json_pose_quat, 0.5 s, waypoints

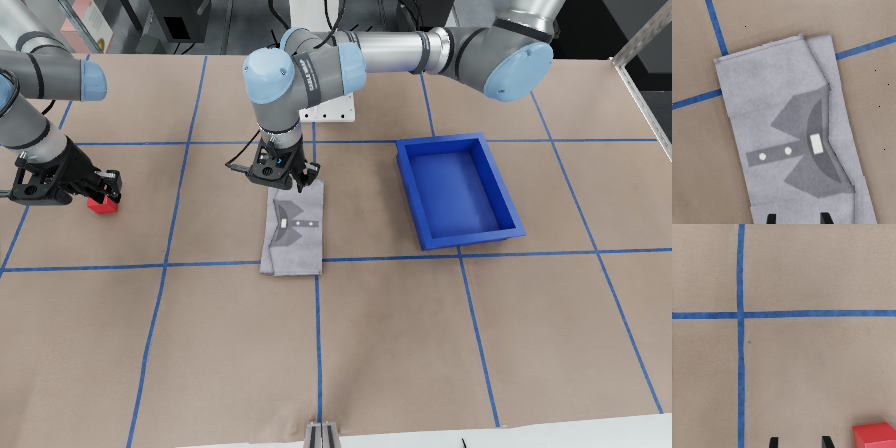R 483 -479 164, 0 0 -100, -1 -100 0, 34. L 463 -60 165, 2 4 -100, -30 -95 -5, 34. Camera 855 -11 803, -41 7 -91, 6 100 5
{"right": {"position": [0.483, -0.479, 0.164], "rotation": [0.002, 1.000, -0.007, 0.000], "gripper": 0.034}, "left": {"position": [0.463, -0.060, 0.165], "rotation": [0.023, -0.988, 0.150, -0.007], "gripper": 0.034}}

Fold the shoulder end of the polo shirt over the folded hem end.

{"left": {"position": [0.456, -0.045, 0.186], "rotation": [0.000, -0.989, 0.150, 0.000]}}
